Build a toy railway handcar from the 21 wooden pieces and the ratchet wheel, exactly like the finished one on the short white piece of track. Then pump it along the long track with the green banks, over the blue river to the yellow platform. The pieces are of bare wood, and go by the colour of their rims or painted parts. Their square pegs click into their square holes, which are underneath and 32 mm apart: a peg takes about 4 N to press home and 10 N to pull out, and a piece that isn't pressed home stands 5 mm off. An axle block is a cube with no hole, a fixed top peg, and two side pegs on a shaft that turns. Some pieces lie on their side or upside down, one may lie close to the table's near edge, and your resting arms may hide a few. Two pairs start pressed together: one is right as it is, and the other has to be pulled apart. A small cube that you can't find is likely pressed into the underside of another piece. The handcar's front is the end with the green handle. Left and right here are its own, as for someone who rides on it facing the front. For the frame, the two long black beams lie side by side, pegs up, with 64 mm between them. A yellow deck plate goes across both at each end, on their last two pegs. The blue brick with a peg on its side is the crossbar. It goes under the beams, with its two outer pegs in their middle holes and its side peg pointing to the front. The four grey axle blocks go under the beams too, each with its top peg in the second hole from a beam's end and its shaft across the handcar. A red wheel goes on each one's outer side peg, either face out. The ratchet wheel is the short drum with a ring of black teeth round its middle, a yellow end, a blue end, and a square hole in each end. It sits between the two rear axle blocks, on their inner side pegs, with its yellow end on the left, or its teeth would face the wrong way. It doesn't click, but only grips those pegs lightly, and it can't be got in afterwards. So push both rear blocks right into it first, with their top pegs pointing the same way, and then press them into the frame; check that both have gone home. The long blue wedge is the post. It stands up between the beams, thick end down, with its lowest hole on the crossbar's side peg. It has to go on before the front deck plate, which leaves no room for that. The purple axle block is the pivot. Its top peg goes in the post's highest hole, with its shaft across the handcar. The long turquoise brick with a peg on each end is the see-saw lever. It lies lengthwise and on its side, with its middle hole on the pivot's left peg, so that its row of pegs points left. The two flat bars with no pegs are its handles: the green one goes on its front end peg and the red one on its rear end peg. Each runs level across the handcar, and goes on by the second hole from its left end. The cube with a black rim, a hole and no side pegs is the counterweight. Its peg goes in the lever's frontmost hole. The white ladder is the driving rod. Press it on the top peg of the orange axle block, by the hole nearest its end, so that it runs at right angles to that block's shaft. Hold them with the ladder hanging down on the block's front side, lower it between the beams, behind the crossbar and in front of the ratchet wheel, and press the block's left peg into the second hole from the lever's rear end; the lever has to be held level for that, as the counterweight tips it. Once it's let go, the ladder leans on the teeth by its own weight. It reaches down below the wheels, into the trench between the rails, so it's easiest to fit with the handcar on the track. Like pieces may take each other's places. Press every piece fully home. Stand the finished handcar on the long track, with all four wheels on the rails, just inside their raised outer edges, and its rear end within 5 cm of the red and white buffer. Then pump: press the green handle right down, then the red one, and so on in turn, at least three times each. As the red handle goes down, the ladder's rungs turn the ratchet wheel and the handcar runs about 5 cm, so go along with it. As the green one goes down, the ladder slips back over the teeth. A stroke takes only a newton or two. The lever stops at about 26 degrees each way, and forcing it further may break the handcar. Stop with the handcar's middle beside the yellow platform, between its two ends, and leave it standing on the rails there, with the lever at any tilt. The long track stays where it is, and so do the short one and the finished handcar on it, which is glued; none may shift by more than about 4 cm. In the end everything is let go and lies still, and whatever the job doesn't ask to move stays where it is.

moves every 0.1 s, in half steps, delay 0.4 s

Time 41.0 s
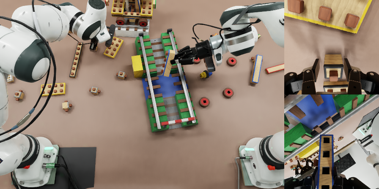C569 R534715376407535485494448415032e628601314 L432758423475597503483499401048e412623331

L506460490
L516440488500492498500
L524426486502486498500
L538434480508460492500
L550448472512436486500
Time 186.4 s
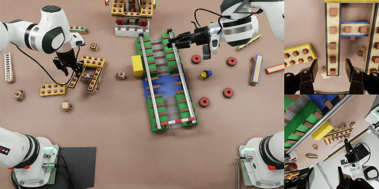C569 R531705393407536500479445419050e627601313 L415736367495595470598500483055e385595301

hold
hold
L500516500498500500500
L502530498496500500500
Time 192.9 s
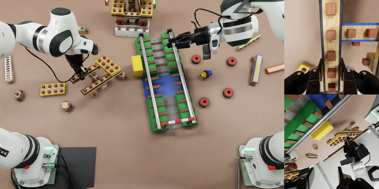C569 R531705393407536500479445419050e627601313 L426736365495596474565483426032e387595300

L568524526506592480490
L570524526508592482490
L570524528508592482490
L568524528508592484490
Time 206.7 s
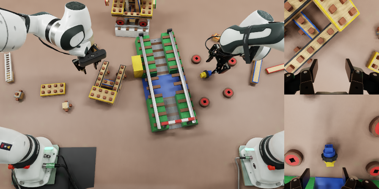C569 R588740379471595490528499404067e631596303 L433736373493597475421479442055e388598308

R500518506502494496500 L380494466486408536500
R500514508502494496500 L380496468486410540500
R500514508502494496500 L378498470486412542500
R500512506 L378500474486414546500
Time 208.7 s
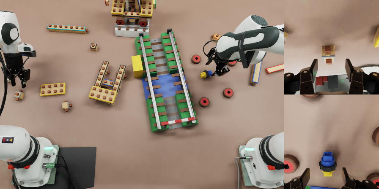C569 R589746379476597491533500406067e629598307 L342748356490572431598496481055e372608326

L498492502
L498492502
L498492502
L500492502
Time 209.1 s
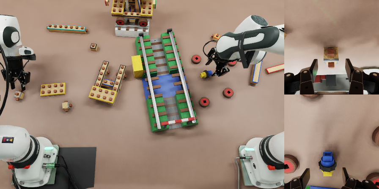C569 R589746379476597491533499406067e629598307 L341750354490570430599498484055e372609329

L502494502
L504494502
L504494502
L502496500e490498496
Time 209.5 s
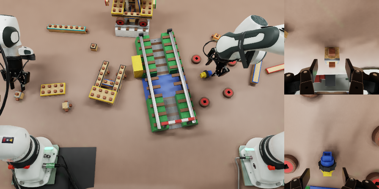C569 R589746379476597491533499406067e629598307 L340750354489570430599499485055e372609329

L500496500e488498496
L500496500
hold
L502498498
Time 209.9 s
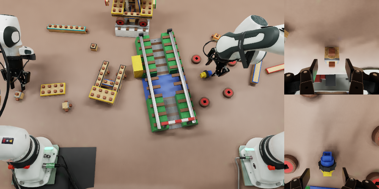C569 R589746379476597491533499405067e629598307 L341750354488570430599500484055e372609329

L502498496
L502498496
L502498496
L502498496
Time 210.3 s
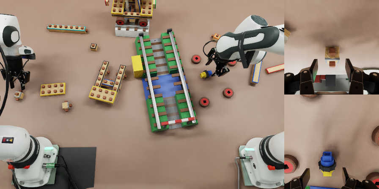C569 R589746379476597491532499405067e629598307 L340750354489571430599500484055e372609328

hold
hold
hold
hold
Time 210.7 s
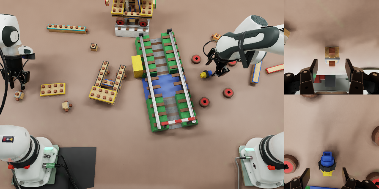C569 R589746379476597491532499405067e629598307 L340750354489571430599500484055e371609328

R498514498 L498510488
R496528496500502502500 L498520478
R496528498 L498520480
R494538498 L496526480
R492544500 L494528484
R490544502 L492528486
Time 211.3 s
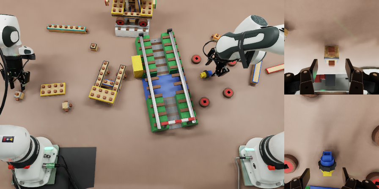C569 R588746379476596491533499406067e629598307 L341750353489570429599500484055e371609328

R492538502 L492524490
R492534504 L492522492
R492530506 L492522494
R490530508 L492524494
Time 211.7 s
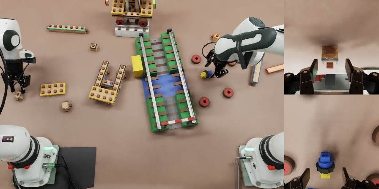C569 R588749378476597490533498406067e629599309 L341752349489569429599500484055e371609328

R490526508 L492522496
R490526508 L492522496
R490526508 L492522498
R490524510 L492522498
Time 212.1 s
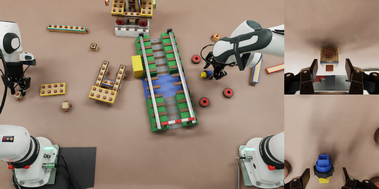C569 R588752377476597489532498405067e628600312 L341754347489570429599500484055e370609328

R492524510 L490520500
R492520510 L490520502
R492518512 L490518504
R492516512 L490516504
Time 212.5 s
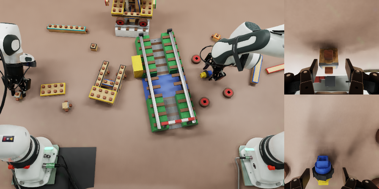C569 R587754376476597489532497405067e628600313 L341755346489570429599499484055e370609328

R492516512 L492516504
R494514510 L492516504
R496512506 L492516504
R498506504 L492512502
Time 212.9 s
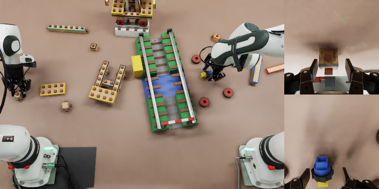C569 R587755376476597490532498405067e627601314 L341755346489570429599499484055e370609328

L494510502
L498506502
R500496500 L500504504
R500496498 L500500506
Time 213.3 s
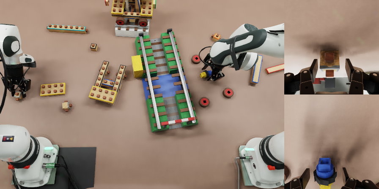C569 R586757378475596491532499405067e627602316 L340756346489571430599500485055e370609328

R502496498 L500498506
R502496498 L500498506
R502496498 L500498504
R502496498
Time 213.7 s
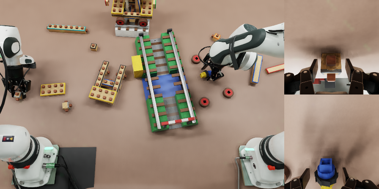C569 R586757378474596491532499405067e627602316 L340757345489570430599500485055e370610329

R502496498
R502496498
R502496498
R502496498500502500460 L500498498498500498460
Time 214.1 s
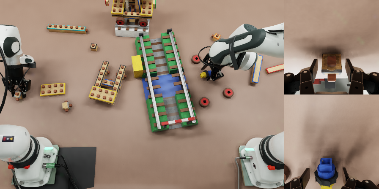C569 R586757378474596491532499405067e627602316 L339757346489571430599500485055e370610329

R502496498500502500460 L500498498498500498460
R502496498500500498460 L500498500498500498460
R502496498500500498460 L500498500500500498463
R502496498500500498460 L502498500500500498468
R504496498500500498460 L502498500500500498468
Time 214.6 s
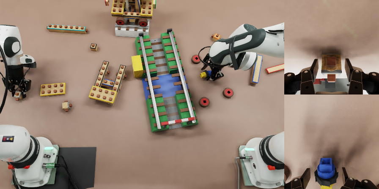C569 R586757378474596491532499405056e627602316 L339757346489571430599500484045e370610329

R504496498500500498460 L502498500500500498468
R504498498
R504498496
R504500496
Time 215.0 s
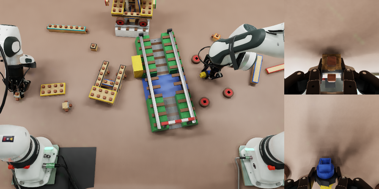C569 R585757378474596491532499405045e627602316 L339757346489570430599500484032e370610329

R504500494
R504502494
R504500496
hold
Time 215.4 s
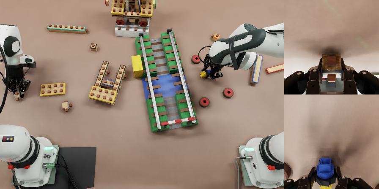C569 R586757378474596491532500405045e627602316 L339757346489570430599500484032e370610329

hold
hold
hold
hold
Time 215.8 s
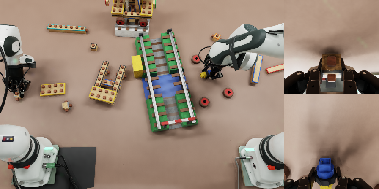C569 R586757378475596491532499405045e627602316 L339757346489570430599500484032e370610329

R500472500 L500482500
R500444500 L496464500
R478418488502498502490 L500442500502502498490
R456402474506496504490 L506424500504504496490
R422404450508494508490 L546420494510524476490
R396414428510492510490 L584424486518544458490
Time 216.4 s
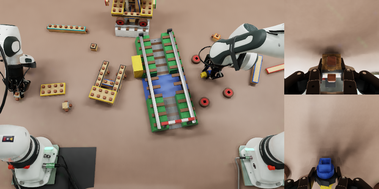C569 R586756378475596491532499405045e627601314 L339757346489570429599499484032e370610329

R378424418512490512490 L620436474524560446490
R370430414512492514490 L640444464528568442490
R372432420512492516490 L644452460532574442490
R374434426514494516490 L640456460534576444490
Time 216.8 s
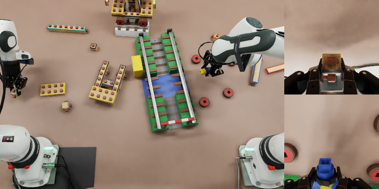C569 R580743375474596492534501406045e628597304 L341749348490571430597493479032e371606323

R376432430514494516490 L636458460534578446490
R374432432514494516490 L634460462534580450490
R372432432514494516490 L632462464536582454490
R372430432514494516490 L630462466538584456490
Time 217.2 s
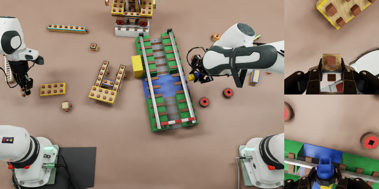C569 R561733362469595494540508409045e627593290 L360741346492580441579468447032e374597306

R368430432514494516490 L628462468538586460490
R364428432512494516490 L626462468538588464490
R358426434512494518490 L626462470540588468490
R356424434512492518490 L626462470540588470490
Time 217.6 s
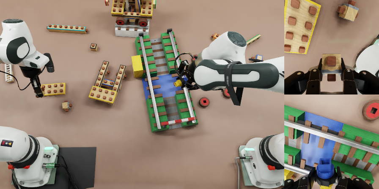C569 R543723350465594499544516412045e628592281 L381735342495589455540460417032e375592286

R394444460508494514490 L626464472540590474490
R432466482504498510490 L624464472540590476490
R464482504502500506490 L624464474540592480490
R478490514 L624464474540592482490
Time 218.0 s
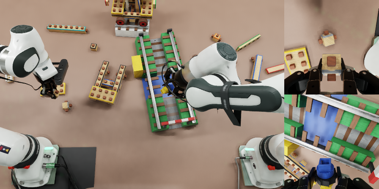C569 R526714338459591503547524415045e628592274 L401730339497596471491471405032e372592268

R480492514 L624464476540592488490
R480492514 L624464476542592490490
R480494512 L624464480542592496490
R484498508 L622464484544592500490
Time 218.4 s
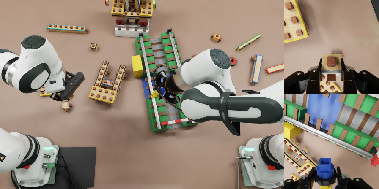C569 R517709333456590505548528417045e628592273 L421724335499599488445490417032e365594258

R488502506 L622460488544592506490
R490506502 L628460490544592510490
R492508500 L634462490542592514490
R494508498 L640468488542592518490
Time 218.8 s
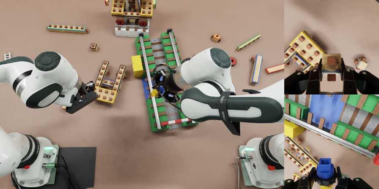C569 R516707334455589506547529417045e628592273 L441719331504600506413506451032e360595257

R496506500 L646474486540590524490
L650476484538588526490
L652478482538586530490
L650478484538584532490
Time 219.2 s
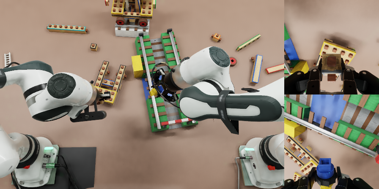C569 R515707335455589506547529417045e627592274 L458712328507596526400508498032e362595258

L638480490534576534490
L630482494532568534490
L608490504524548526490
L590498512516530516490
